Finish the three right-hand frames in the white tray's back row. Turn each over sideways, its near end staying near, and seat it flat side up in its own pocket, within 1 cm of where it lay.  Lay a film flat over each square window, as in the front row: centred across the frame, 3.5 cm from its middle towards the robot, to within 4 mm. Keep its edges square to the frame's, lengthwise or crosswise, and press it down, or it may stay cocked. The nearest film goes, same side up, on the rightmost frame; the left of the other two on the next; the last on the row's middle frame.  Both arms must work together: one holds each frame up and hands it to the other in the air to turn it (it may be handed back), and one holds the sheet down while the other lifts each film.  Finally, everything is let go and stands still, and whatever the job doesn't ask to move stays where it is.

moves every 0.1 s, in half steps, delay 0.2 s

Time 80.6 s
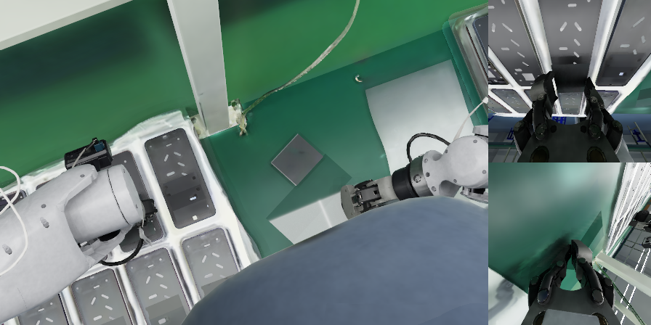C580 R542767277431570481430429488000e635667261 L455757270499600501592501538053e411651219

R513516490
R513516490
R513516490
R513516490
R513516490
R513516490
R513516490
R513516490
R513516490 L497514501501504503500
R513516490 L497528503501508503500
R513516490 L497530501
R513516490 L498524499
R513516490 L497516501
R513516490 L498510499
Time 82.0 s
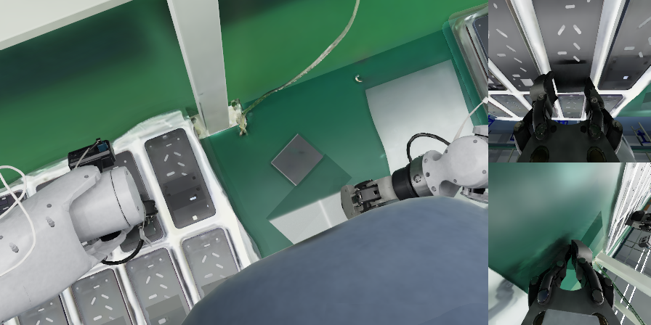C580 R542767277431570481430429488000e635667261 L455761271498600502594501535053e412653220

R513516490 L498506499500500500514e502492510
R513516490 L500504500500500500509e502492510
R513516490 L497500503499500502505
R513516490
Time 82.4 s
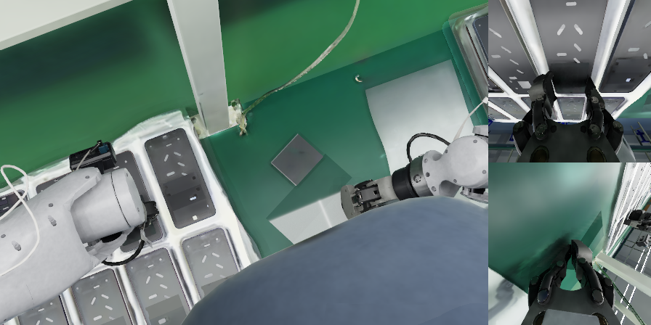C580 R542767277431570481430429488000e635667261 L455762271499600502593501536059e413653221

R513516490
R513516490
R513516490 L500486500
R513516490 L501470498
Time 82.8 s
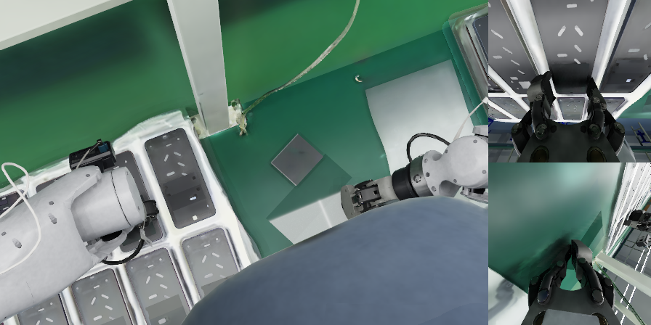C580 R542767277431570481430429488000e635667261 L455762271498600501593501536062e413652221

R513516490 L503476499500500500473
R513516490 L500492500501500498473
R513516490 L501500498501500498482
R513516490
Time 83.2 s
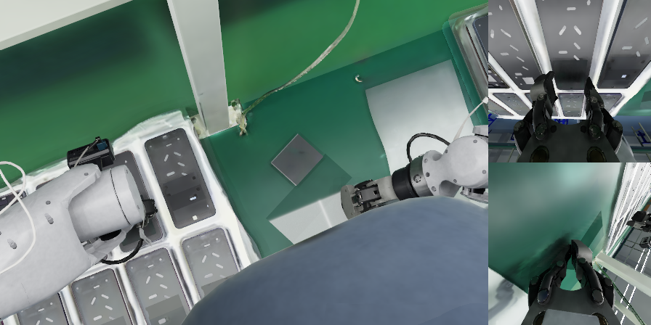C580 R542767277431570481430429488000e635667261 L455759271498600502594502535045e412650221

R513516490
R513516490
R513516490
R513516490 L500512500
R513516490 L500524500
R513516490 L499522497
